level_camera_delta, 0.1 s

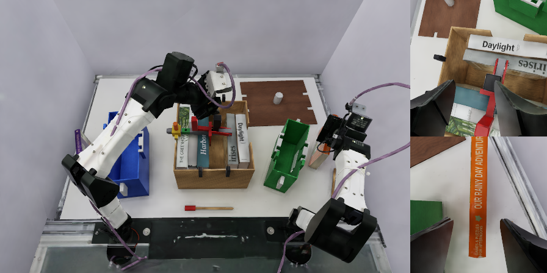R 466 777 457, 33 65 69, 91 -1 -42, 56. L 32 606 480, 80 51 30, 22 22 -95, 50. Camera 944, 0 86 51, 100 0 0

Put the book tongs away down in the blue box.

R500500500500500500499 L500507492493511498501
